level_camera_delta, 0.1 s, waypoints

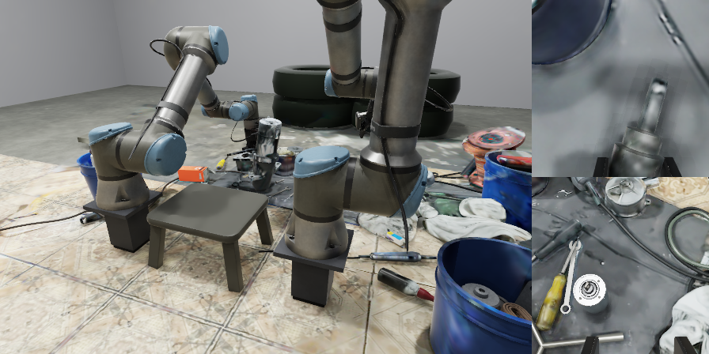R 357 315 1089, -5 87 48, 99 0 10, 49. L -50 573 1487, 10 99 -10, -72 0 -69, 36. Camera 620, 0 40 92, 100 0 0

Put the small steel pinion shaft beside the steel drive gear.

R500499500500500500501 L500507501500500500464
